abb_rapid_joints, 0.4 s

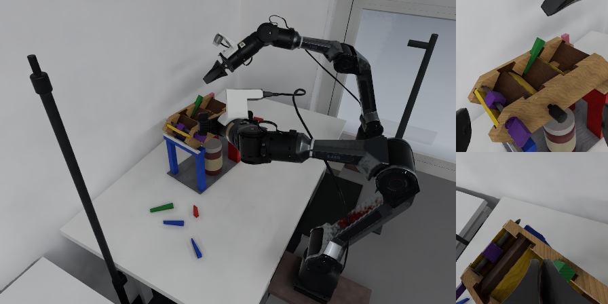R joints 23 114 -119 34 48 -9, 480 12 319, 53 67 -52, 52 -74 -43, 0. L joints 11 67 -54 -76 51 94, 336 191 323, 73 -61 -31, -67 -73 -15, 88. Camera -27 787 775, 38 -68 -63, -87 -49 0
T_ROB_R: MoveAbsJ [23.2,114.5,-119.2,33.7,47.9,-9.3], vmax, fine, tool0;
T_ROB_R: g_MoveTo 0.0;
T_ROB_L: MoveAbsJ [10.5,67.2,-54.0,-76.3,51.5,94.2], vmax, fine, tool0;
T_ROB_L: g_MoveTo 87.8;

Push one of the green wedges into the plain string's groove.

T_ROB_R: MoveAbsJ [22.1,115.3,-119.0,38.8,47.2,-8.7], vmax, fine, tool0;
